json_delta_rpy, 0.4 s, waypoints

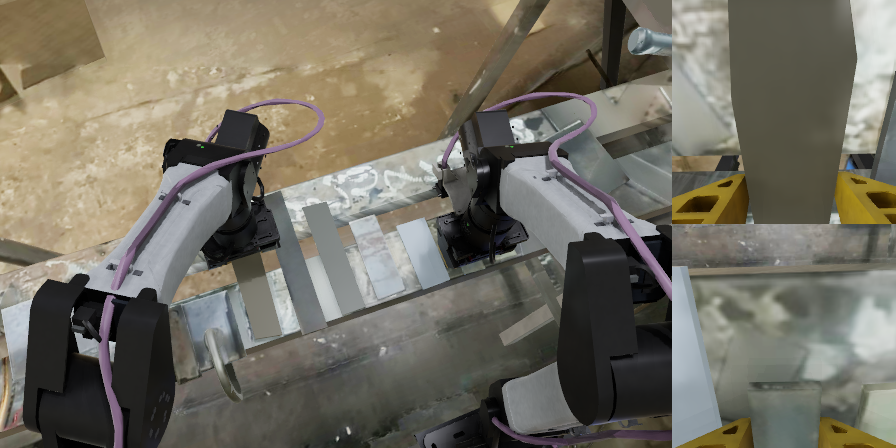R 236 -292 21, 1 1 -100, -4 -100 -1, 30. L 350 1 20, 1 1 -100, -3 -100 -1, 43. Camera 39 -17 804, 36 -14 -92, -36 -93 0

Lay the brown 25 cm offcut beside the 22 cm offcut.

{"right": {"position": {"x": 1.5, "y": -1.3, "z": -9.8}, "rotation": {"roll": -0.4, "pitch": -0.4, "yaw": -0.2}, "grip": 0.00}, "left": {"position": {"x": 0.6, "y": 0.2, "z": -3.8}, "rotation": {"roll": -0.3, "pitch": -0.7, "yaw": 0.0}, "grip": 0.00}}
